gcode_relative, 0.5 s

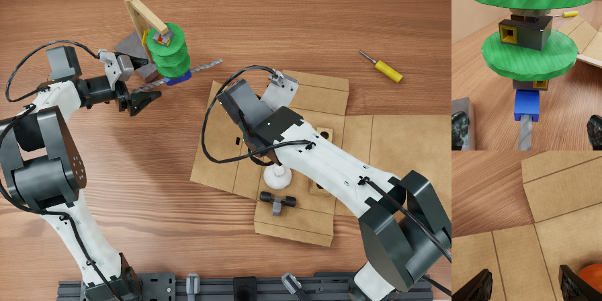R 374 -54 111, 62 -13 -78, -42 -89 -18, 51. L 463 212 105, 37 -89 -28, -92 -38 -1, 78. Camera 20 2 890, 32 4 -95, -1 -100 -5

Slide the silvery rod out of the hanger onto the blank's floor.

T1 G91 G1 X48.9 Y47.0 Z9.0 A14.5 B7.9 C-11.4 S44.2
